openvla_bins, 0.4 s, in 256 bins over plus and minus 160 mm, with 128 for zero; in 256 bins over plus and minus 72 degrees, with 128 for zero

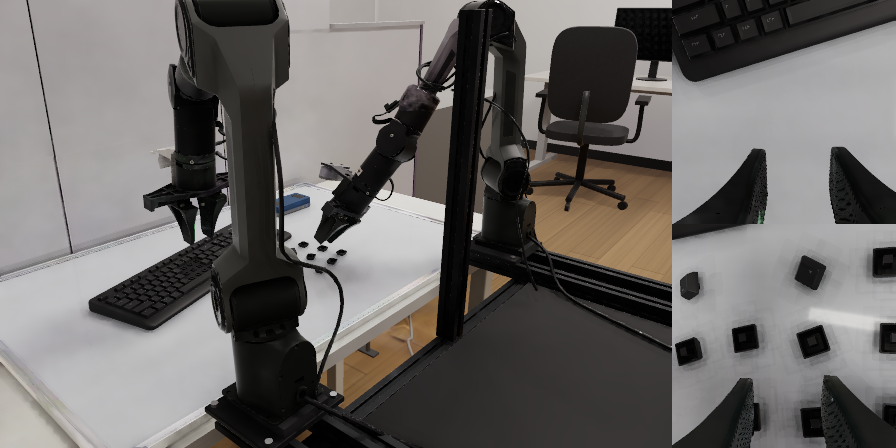R -20 21 1082, -58 75 32, 45 -4 89, 30. L -214 12 868, -7 90 43, 67 -28 69, 27. Camera 480, 0 -93 -36

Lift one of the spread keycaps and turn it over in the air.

142 125 141 144 131 133 78 114 135 171 126 117 125 69
